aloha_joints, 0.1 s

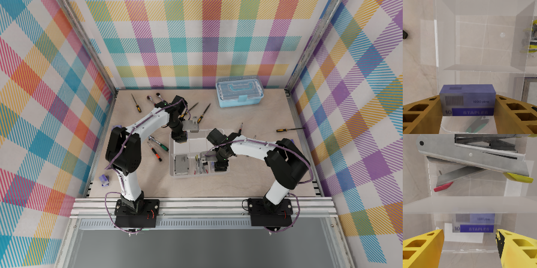R joints 46 97 56 -41 -9 -49, 204 -67 39, 0 22 -98, 100 9 2, 56. L joints -27 107 85 -57 10 56, 335 99 105, 7 -24 -97, -99 -11 -5, 50. Camera -162 6 950, 51 0 -86, 0 -100 -1
[-0.476, 1.869, 1.486, -0.998, 0.181, 0.973, 0.54, 0.804, 1.685, 0.982, -0.710, -0.152, -0.864, 0.60]

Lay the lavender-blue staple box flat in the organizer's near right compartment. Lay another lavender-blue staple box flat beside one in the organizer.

[-0.476, 1.870, 1.486, -0.998, 0.181, 0.973, 0.41, 0.758, 1.466, 1.053, -0.912, -0.135, -0.756, 0.61]
